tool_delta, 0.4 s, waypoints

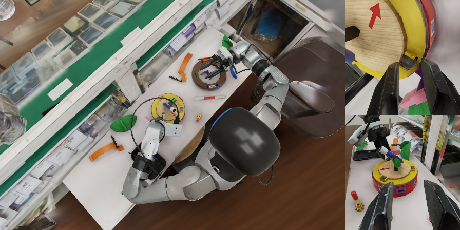R 124 759 358, -85 16 -50, -50 0 87, 31. L -52 852 183, 7 91 41, -19 41 -89, 21. Camera 919, 0 97 24, 100 0 0

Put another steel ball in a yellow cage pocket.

R500500500500500500501 L501498473501500499500
